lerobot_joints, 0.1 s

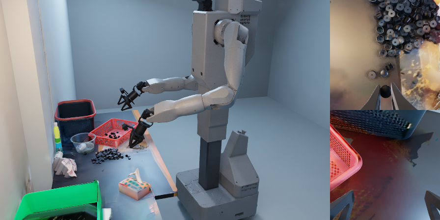R joints 5 -9 0 97 0 -41 1, 598 -295 139, 77 -8 -63, 2 -99 15, 89. L joints 28 36 -49 -75 66 40 -22, 670 224 75, 51 -9 -86, -17 -99 0, 13. Torso joints -170. Base. Camera 1084 1792 884, -35 -87 -34, -93 37 0
{"right_j1.pos": 5.2, "right_j2.pos": -9.0, "right_j3.pos": -0.3, "right_j4.pos": 96.7, "right_j5.pos": 0.2, "right_j6.pos": -40.9, "right_j7.pos": 0.7, "right_grip.pos": 99, "left_j1.pos": 28.0, "left_j2.pos": 35.5, "left_j3.pos": -49.5, "left_j4.pos": -74.7, "left_j5.pos": 65.6, "left_j6.pos": 39.9, "left_j7.pos": -22.4, "left_grip.pos": 15, "t1.pos": -170.0, "forward.pos": 0.0, "left.pos": 0.0, "turn_left.pos": 0.0}

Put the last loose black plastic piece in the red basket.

{"right_j1.pos": 5.2, "right_j2.pos": -9.0, "right_j3.pos": -0.3, "right_j4.pos": 96.7, "right_j5.pos": 0.2, "right_j6.pos": -40.9, "right_j7.pos": 0.7, "right_grip.pos": 99, "left_j1.pos": 30.4, "left_j2.pos": 35.3, "left_j3.pos": -53.8, "left_j4.pos": -76.2, "left_j5.pos": 67.0, "left_j6.pos": 40.4, "left_j7.pos": -22.6, "left_grip.pos": 0, "t1.pos": -170.0, "forward.pos": -0.1, "left.pos": 0.1, "turn_left.pos": 0.0}
